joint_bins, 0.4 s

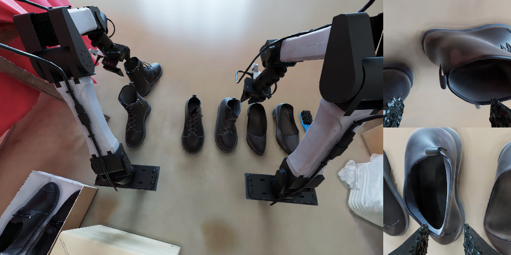R joints 6 111 68 -44 -16 9, 339 -167 163, 2 28 -96, -6 -96 -28, 33. L joints 17 130 106 -55 6 -58, 467 377 200, 21 -5 -98, 94 -26 22, 75. Camera -78 -1 719, 44 8 -89, 9 -100 -4

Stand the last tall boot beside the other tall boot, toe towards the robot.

128 128 128 128 128 128 92 127 142 125 140 129 127 205
